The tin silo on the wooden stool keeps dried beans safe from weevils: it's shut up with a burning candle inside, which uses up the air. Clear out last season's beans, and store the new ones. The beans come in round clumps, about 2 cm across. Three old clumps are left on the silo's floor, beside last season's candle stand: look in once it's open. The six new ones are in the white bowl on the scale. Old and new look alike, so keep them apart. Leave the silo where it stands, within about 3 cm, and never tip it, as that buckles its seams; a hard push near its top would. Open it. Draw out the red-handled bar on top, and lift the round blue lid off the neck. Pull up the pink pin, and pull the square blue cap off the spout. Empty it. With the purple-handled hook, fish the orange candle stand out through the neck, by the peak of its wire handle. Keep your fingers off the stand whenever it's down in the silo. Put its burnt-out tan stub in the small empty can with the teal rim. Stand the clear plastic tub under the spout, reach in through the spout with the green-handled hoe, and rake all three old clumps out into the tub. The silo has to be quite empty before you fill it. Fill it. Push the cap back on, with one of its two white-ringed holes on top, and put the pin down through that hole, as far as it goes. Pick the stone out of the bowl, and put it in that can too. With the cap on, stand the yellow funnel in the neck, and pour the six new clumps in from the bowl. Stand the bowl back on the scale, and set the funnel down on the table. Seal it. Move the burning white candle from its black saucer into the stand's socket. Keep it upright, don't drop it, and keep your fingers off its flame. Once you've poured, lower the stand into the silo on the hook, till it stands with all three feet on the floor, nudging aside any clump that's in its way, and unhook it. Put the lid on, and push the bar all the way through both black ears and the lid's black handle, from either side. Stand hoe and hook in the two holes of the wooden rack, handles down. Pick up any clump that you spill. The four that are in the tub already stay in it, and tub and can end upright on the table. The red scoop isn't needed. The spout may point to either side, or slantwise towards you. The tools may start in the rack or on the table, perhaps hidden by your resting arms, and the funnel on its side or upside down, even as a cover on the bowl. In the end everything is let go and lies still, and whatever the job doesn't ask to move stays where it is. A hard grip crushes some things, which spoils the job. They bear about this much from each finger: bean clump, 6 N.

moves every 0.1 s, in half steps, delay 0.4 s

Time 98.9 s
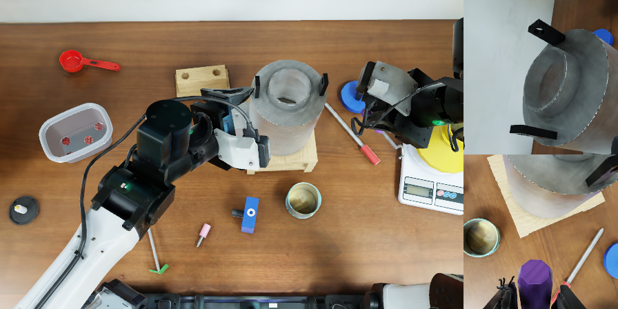C569 R555641327454583530538487592015 L510645327571534561515578439084

R398376549509512565490 L505486507
R405400544505508566490 L505486507
R412424535499506565490 L505486507
R435476511487502550490 L505486507
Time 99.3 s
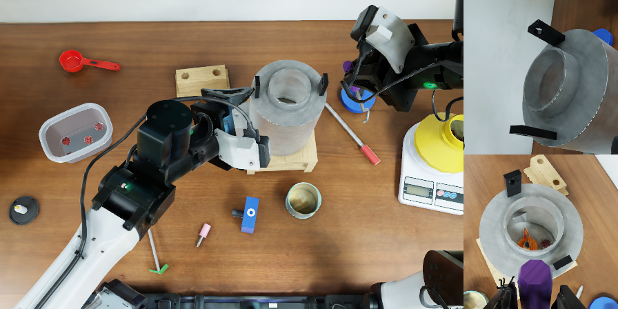C569 R542623339438566544547486587015 L510645327571534561515578439084

R454508486481500537490 L505488507
R470512470487496524490 L505492505
R477506463494494517490 L503496504
R479488463500492512490 L502496502
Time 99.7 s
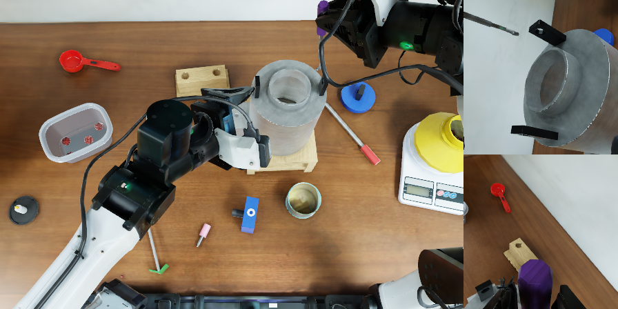C569 R532612351427543554555489583015 L510645327571534562515578440084

R479476465501492510490 L502496502
R479468469503492510490 L502496502
R479466469505492507490 L502496502
R481466468505492507490 L502496502
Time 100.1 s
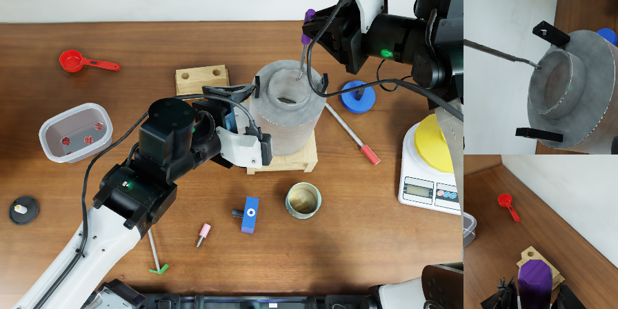C569 R529621352425540553557500582015 L511644328571534562515579440084

R482466470505492507490 L502496502
R482466470503492508490
R482466470503492508490
R482466470503492508490
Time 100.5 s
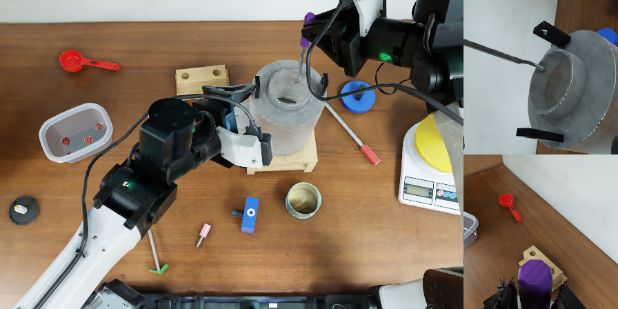C569 R529621352425540553558501582015 L511644328571533563515579441084

R482466470505492507490
R482466472505492507490
R482466470505492507490
R482468470503492508490
R482466470505492507490
R482466472505492507490
R482468470505492507490
R482468470505492507490
R482468470503492508490
R482466472503492508490
R482466472503492508490
R482466472505492507490
R482466472505492507490
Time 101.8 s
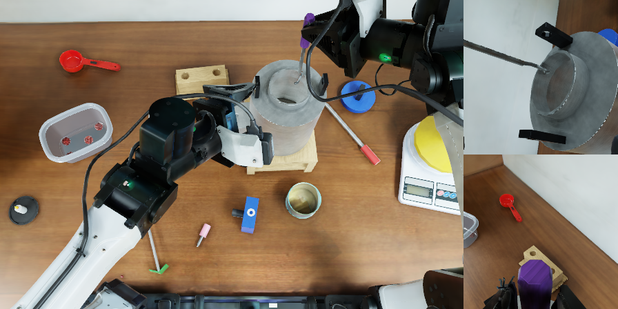C569 R529621352425539553558501582015 L511643328571533563515579441084

R482466472505492507490
R482466472503492508490
R482466472505492507490
R484468474505492505490
R487472478503494506490
R487474480503494506490
R487476480503494504490
R487476482503494504490
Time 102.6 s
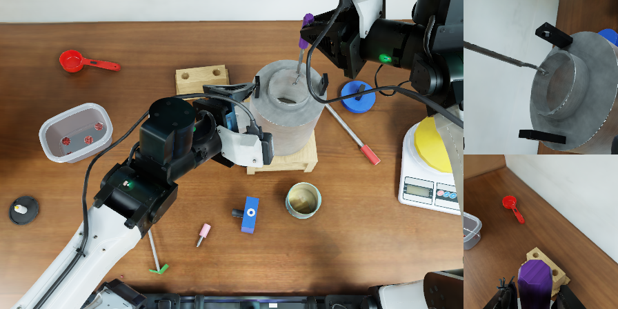C569 R529620351424539552557501582015 L511643328571533563515579441084

R487474482503494504490
R487474482505494503490
R487474482505494503490
R487474482505496503490
R487474482505496503490
R490474483505496503490
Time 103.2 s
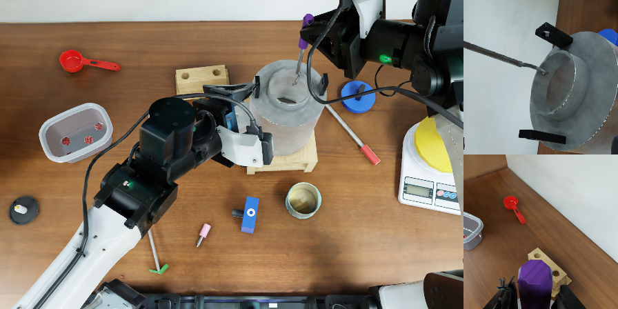C569 R529620350424539552557502582015 L511643328571533563515579441084

R490474483505496503490
R490474483505496503490
R492474483505496503490
R490474483505496503490
R490474483505496503490
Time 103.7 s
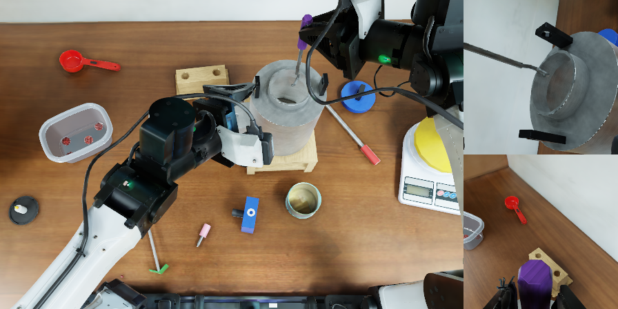C569 R528620350423539551556502583015 L511643328571533563515579441084

R492474483505496503490
R492474483505496503490
R490474483505496503490
R490474483505496503490
R490474483505496503490
R490474483505496503490
R492474483505496503490
R492474485505496503490
R494478489505498503490
R495482491
R495484493
R497486494
R497486494
R497488494
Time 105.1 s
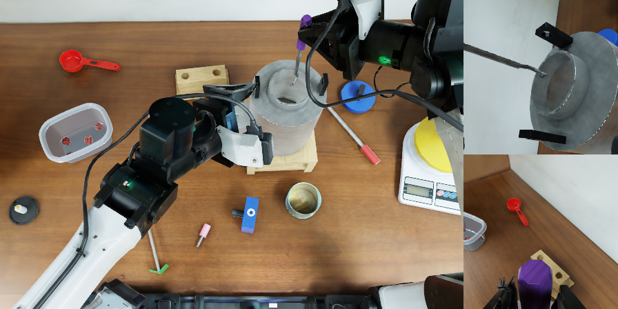C569 R527618349423538551556502583015 L511643328571533563515579441084

R497488494
R497488494
R497488494
R497488494
R497488494
R497488496
R497492496
R498494498
R498494500
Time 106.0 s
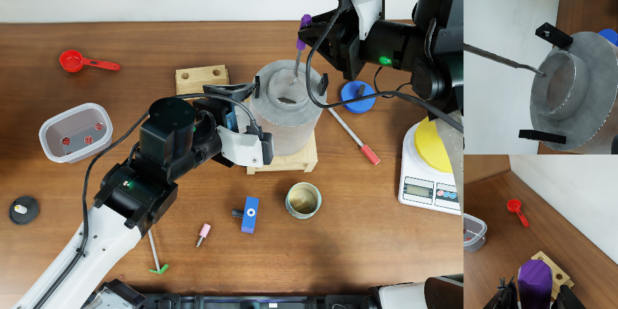C569 R527618348423537551556501583015 L511643328571533563515579441084

R498494500
R498494500
R498494500
R498494500
R498494500
R500514500502498502490
R502534500
R505562495497498505490
R508580499492500503490
R511580507490500501490
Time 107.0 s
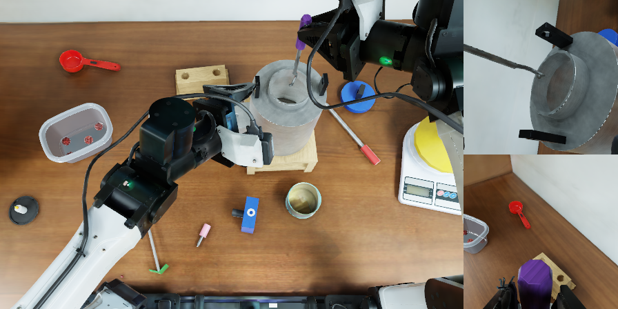C569 R527616348422535552555500584015 L511643328571533563515579441084

R514574510490500501490
R516566516492502501490
R521566519492502499490
R521566519492504499490
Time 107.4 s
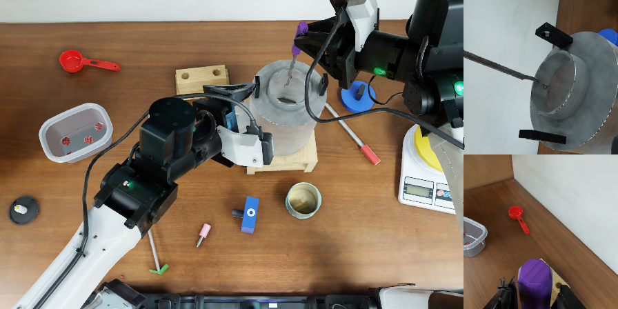C569 R526622348420532551553498585015 L511643328571533563515579441084

R519572520492504499490
R516580516490502497490
R516580512490502497490
R514580510492502497490
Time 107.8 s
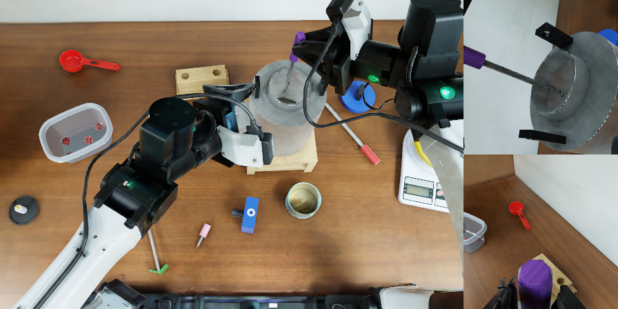C569 R527628349419531550553499585015 L511643328571533563515579441084

R513582508490504497490
R515582508490504497490
R515578506492504497490
R515564506492504497490
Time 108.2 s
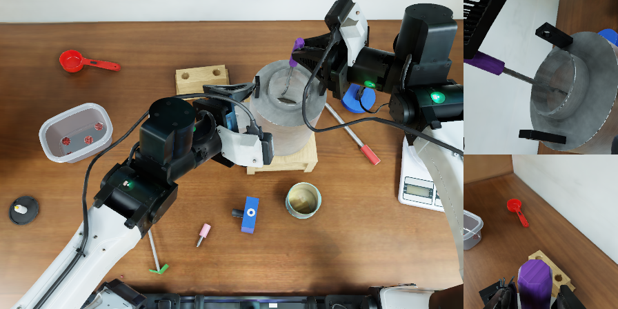C569 R527635351419530550553499585015 L511643328571533563515579441084

R515550506490504497490
R515538506492504497490
R515536506492504497490
R515536506492504497490
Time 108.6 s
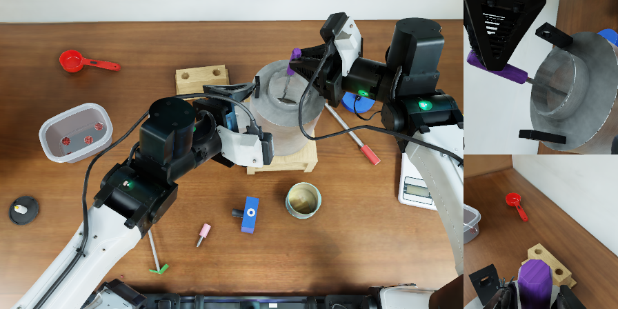C569 R527643351419531550553500585015 L511643328571533563515579441084

R515536506494504497490
R510536501494504497490
R505536493492504497490
R502536488492504497490
R500528484494504497490
R499524482495504497490
R495522480495504497490
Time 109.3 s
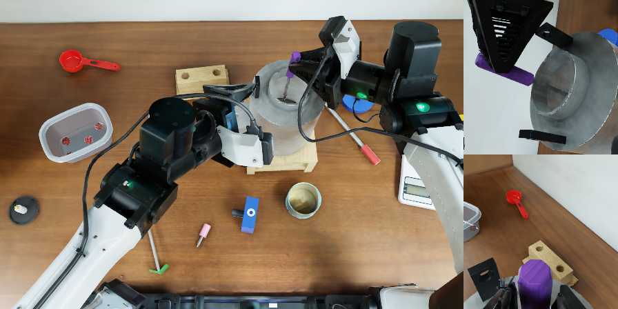C569 R527644350419531550553500585015 L511643328571533563515579441084

R498526488495506497490
R503528495494506497490
R508528501494506497490
R508530503494506497490
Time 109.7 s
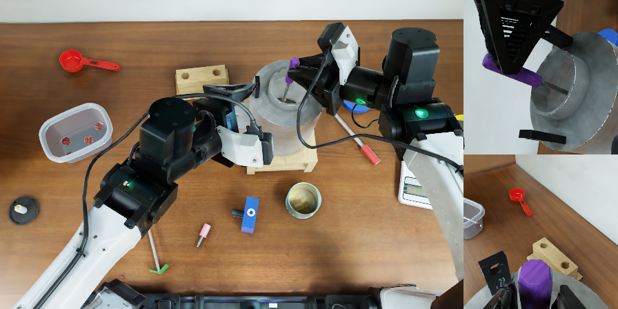C569 R526644348419531549552500585015 L511643328571533563515579441084

R508518503494506497490
R508506503494506497490
R508496503494506497490
R509480505495506497490
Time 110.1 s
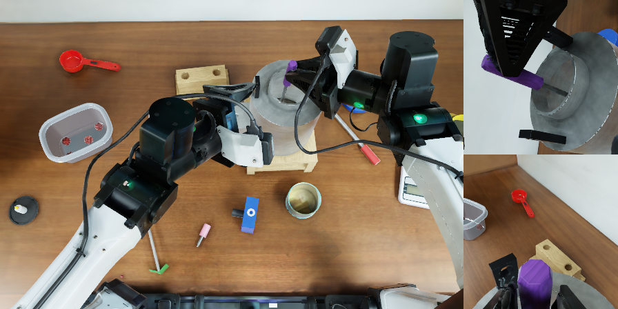C569 R525644347419531550552500585015 L511643328571533563515579441084

R507466507500506498490
R507462507502506498490
R507464507502506498490
R507462507
R507460509
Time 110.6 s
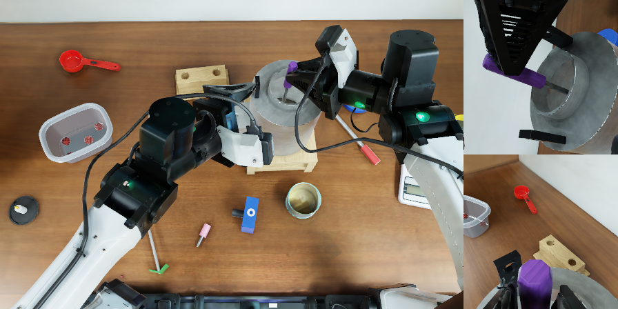C569 R526643346419533549552503585015 L511643328571533563515579441084

R509462509
R510464511
R512468512
R512470514
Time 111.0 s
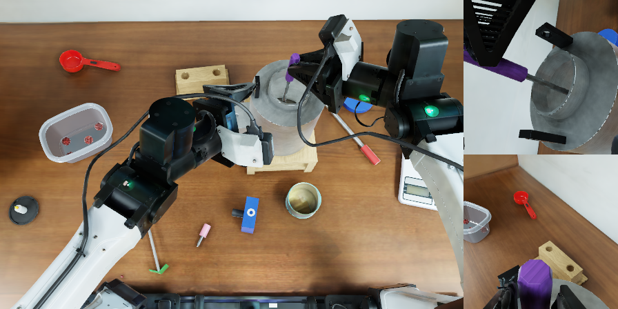C569 R526636346419533549553502585015 L511643328571533563515579441084

R512472516
R511472519
R509474519
R509476521495504497490
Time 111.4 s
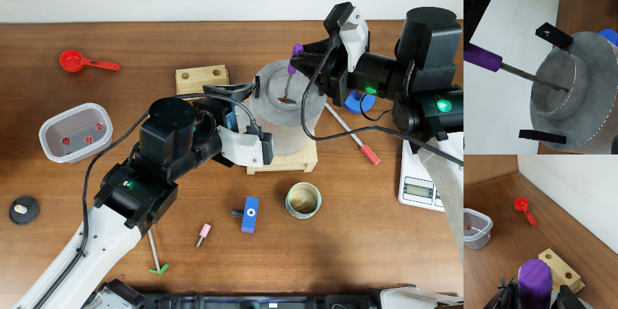C569 R526630345419532550553501585015 L511643328571533563515579441084

R509474521495502497490
R509474521
R509474521
R509490519
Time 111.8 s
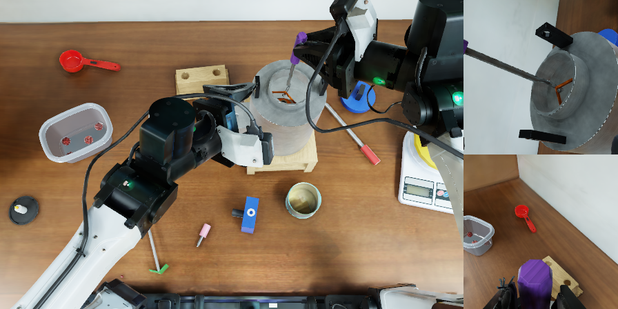C569 R526621345419532550553501585015 L511643328571533563515579441084

R509504519
R509516519
R509520521495502497490
R509518521
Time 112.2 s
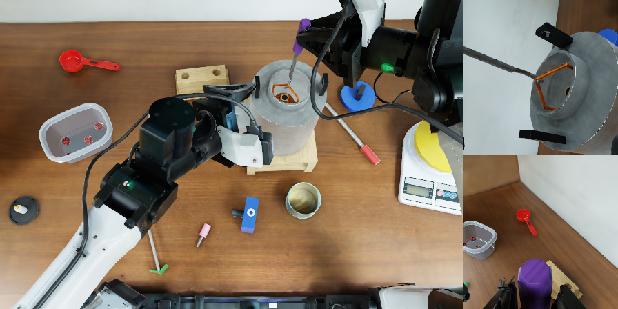C569 R526614345419532550553501585015 L511643328571533563515579441084

R509518519
R509518519
R509518519
R509518519
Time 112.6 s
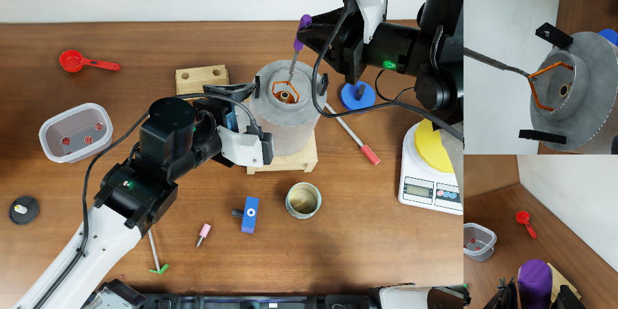C569 R526614345419532550553501585015 L511643328571533563515579441084

R509518519
R509518519
R508516515
R508510511
R505502505
R505500503
R504500501
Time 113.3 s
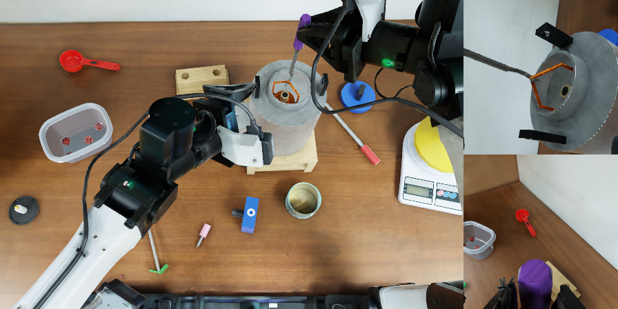C569 R526616347420533549553502585015 L511643328571533563515579441085

R504500501
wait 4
R500494502
R500488502
R500482502
R500482502
R501490504
